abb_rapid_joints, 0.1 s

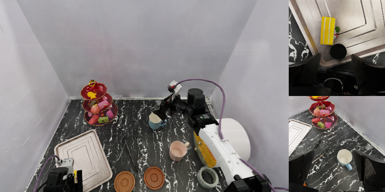R joints 12 88 81 -9 -40 -10, 424 -114 311, 60 77 -22, 79 -62 -1, 94. L joints -5 22 25 -60 -9 -13, 122 313 56, 56 12 -82, 19 -98 -1, 72. Camera -52 -33 857, 70 0 -71, 0 -100 0
T_ROB_R: MoveAbsJ [12.1,88.1,81.0,-9.1,-39.7,-9.8], vmax, fine, tool0;
T_ROB_R: g_MoveTo 93.6;
T_ROB_L: MoveAbsJ [-5.0,21.9,24.5,-59.5,-9.3,-13.3], vmax, fine, tool0;
T_ROB_L: g_MoveTo 71.9;

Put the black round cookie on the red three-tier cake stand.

T_ROB_R: g_MoveTo 94.0;
T_ROB_L: MoveAbsJ [-4.1,19.1,15.3,-52.0,-7.3,-12.3], vmax, fine, tool0;
T_ROB_L: g_MoveTo 71.7;
